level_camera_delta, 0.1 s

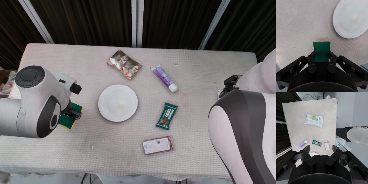R 234 514 154, 0 100 5, -6 5 -100, 85. L -263 763 223, -1 100 0, 91 1 -41, 48. Camera 848, 1 92 38, 100 -1 0

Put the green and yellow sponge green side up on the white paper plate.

L544486515499499499460
